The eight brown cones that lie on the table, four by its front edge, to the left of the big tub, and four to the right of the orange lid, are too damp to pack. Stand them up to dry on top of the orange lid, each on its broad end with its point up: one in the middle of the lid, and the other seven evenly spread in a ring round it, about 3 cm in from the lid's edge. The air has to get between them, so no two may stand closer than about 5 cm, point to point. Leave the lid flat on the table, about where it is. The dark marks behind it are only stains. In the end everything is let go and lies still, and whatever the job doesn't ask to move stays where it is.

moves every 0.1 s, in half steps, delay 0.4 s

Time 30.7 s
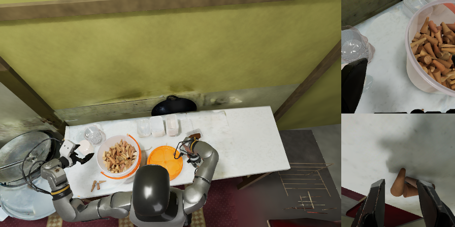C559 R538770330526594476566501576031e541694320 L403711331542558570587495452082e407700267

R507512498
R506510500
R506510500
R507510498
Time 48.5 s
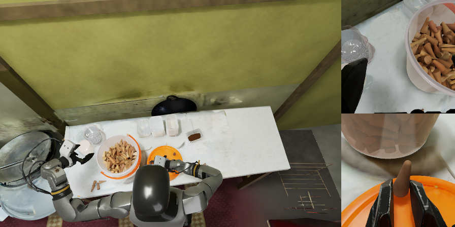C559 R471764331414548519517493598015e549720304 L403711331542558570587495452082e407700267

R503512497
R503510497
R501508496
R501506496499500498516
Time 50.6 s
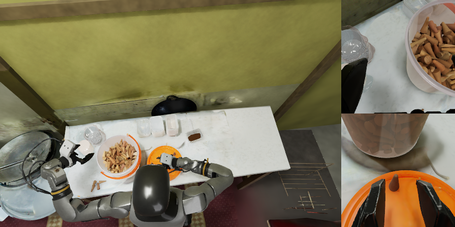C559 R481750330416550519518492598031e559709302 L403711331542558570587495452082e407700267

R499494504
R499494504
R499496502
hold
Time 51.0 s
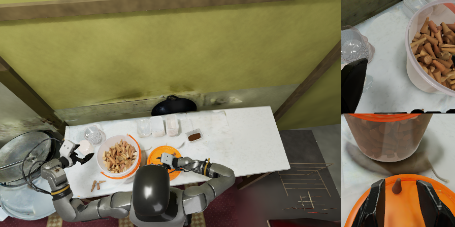C559 R481748329415549518517494598031e560708301 L403711331542558570587495452082e407700267

hold
hold
R501500502501498498500e499498502
R504508501501492496500e498496506
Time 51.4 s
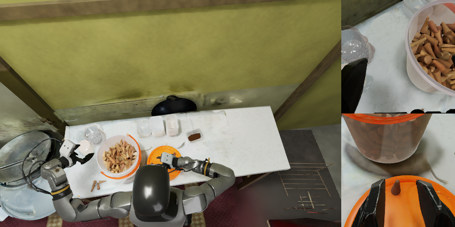C559 R481748329415549518517493598031e560708302 L403711331542558570587495452082e407700267

R510518503502486492500e495492511
R518532503504478487500e491490516
R527544500504468480500e490486520
R540552497504460474500e487484523
R559558499505456468500e484480525
R580562499506452460500e484476526
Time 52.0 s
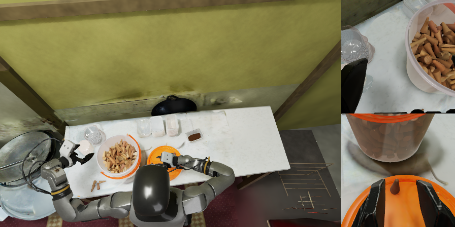C559 R481748329415550515513493599031e559707303 L403711331542558570587495452082e407700267

R600560500503448453500e482474526
R622556503502446444500e482472526
R643544509499448439500e481470523
R659530514497452434500e482470520
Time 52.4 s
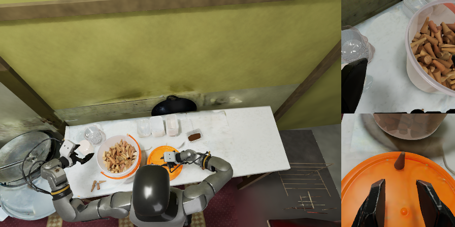C559 R489756330422563496485489598031e557703307 L403711331542558570587495452082e407700267

R666512516495458432500e482470518
R663494519495464432500e485470514
R653480518496472436500e486472511
R633472516496478444500e489478509
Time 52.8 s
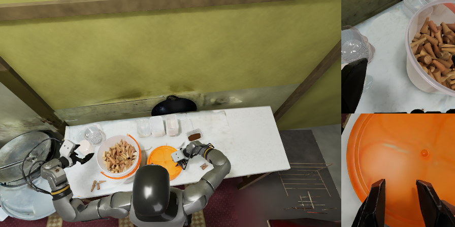C559 R505762330446581477455495589031e554698312 L403711331542558570587495452082e407700267

R607470513497484455500e492482506
R574478510497492468500e494490505
R542490506499498481500e495496503
R524496505501500490500
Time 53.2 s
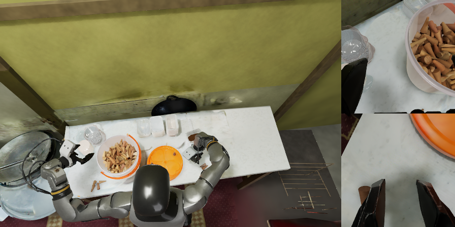C559 R534760334490594466436520574031e551692315 L403711331542558570587495452082e407700267

R515498506502500492500
R513498506502502494500
R513498506502502494500
R513498506502502494500
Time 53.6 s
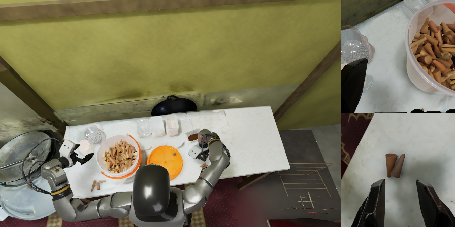C559 R544757335506593464436531570031e550690315 L403711331542558570587495452082e407700267

R511498505
R505500504
hold
hold
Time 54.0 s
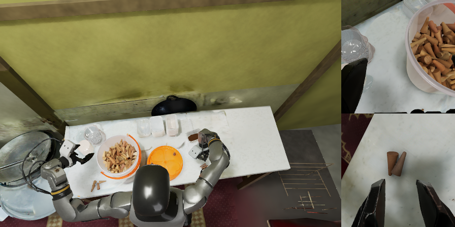C559 R545757335507593464436532570031e550690315 L403711331542558570587495452082e407700267

hold
R502502501500500500507
R502506499500500500507
R503508497
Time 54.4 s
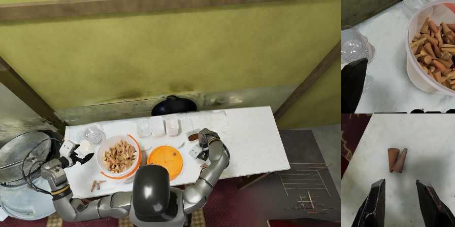C559 R546757336508593465437532570031e550690315 L403711331542558570587495452082e407700267

R501512496
R502512494
R502512494
R502512494
R504512495
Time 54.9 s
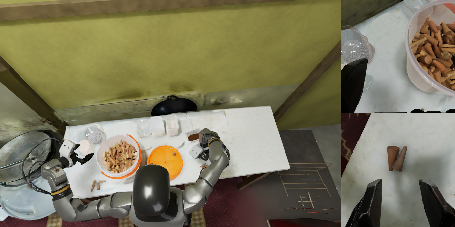C559 R546757336509593465437532570037e550690315 L403711331542558570587495452082e407700267

R504512495
R504512495
R502512494e492502506
R502512494498498499500e492502506
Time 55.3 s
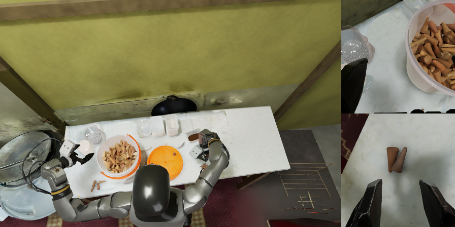C559 R546759336509593465437532570037e550691315 L403711331542558570587495452082e407700267

R502510494
R501510498
R501512496
R502512494
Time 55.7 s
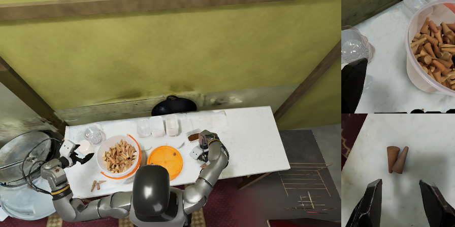C559 R547761335510593465436533570037e549692316 L403711331542558570587495452082e407700267

R502512494
R502512494
R504512495
R504512495
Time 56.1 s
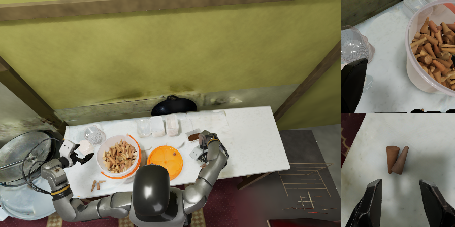C559 R547762335510593465436533569037e548693316 L403711331542558570587495452082e407700267

R504512495
R504512495
R504512493499498502500
R504512493
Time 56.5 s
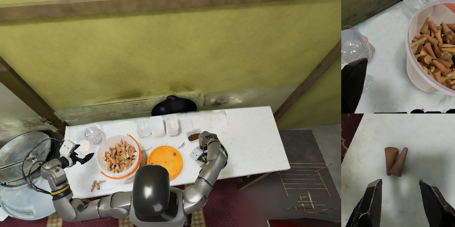C559 R547763335509593465436532570037e548693316 L403711331542558570587495452082e407700267

R504512493
R506512495
R504512495
R504510495
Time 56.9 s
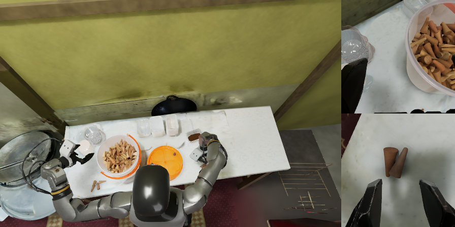C559 R548765335509593465435532569037e548695316 L403711331542558570587495452082e407700267

R504510495
R502510492
R502510492
R502508492
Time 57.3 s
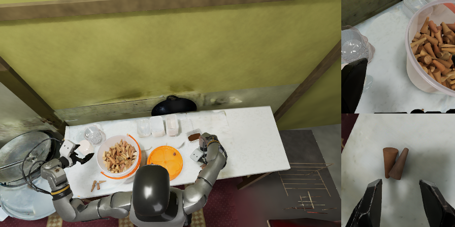C559 R548766335509593465435532569037e548696316 L403711331542558570587495452082e407700267

R504506493
R502504492
R502504494
R502504494
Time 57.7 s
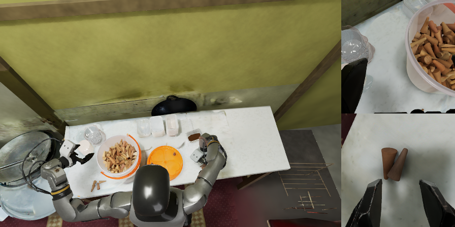C559 R548767335509594466435531569037e548696316 L403711331542558570587495452082e407700267

R503502497
hold
hold
hold
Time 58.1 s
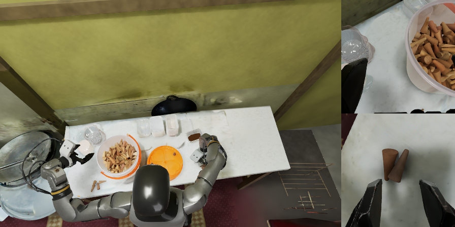C559 R548768334509593465435532569037e548697316 L403711331542558570587495452082e407700267

R500502500
R502504501
R500506500
R500506500
R498508499
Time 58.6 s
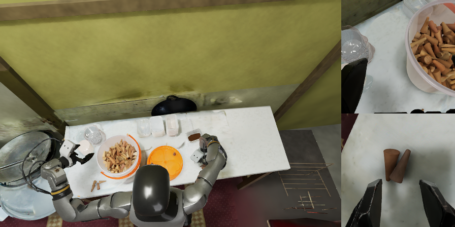C559 R549768334509593465435532569037e548697316 L403711331542558570587495452082e407700267

R498506499
R498506499
R501508498
R501508498
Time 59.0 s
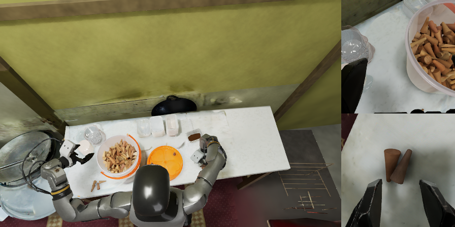C559 R549769333509593465435533569037e548698316 L403711331542558570587495452082e407700267

R501508498
R501508498
R501506498
R501508498
